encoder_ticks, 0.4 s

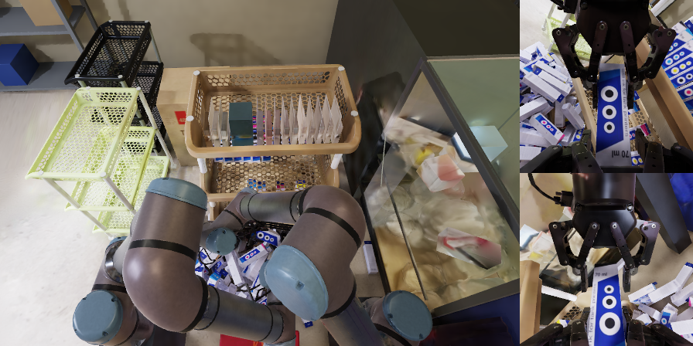R joints 144 -54 102 -100 -128 19, 302 -29 9, 22 -75 -63, -67 36 -66, 41. L joints -5 -56 112 -114 -45 -5, 287 -81 -1, 73 31 -60, 68 -35 65, 60. Camera -114 -22 1028, 56 0 -83, -1 -100 -1
3684,1432,3207,906,590,2263,41,1996,1409,3324,751,1540,1997,60

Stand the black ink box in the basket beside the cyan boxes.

3684,1432,3207,906,588,2263,1,1998,1411,3326,745,1541,1999,1
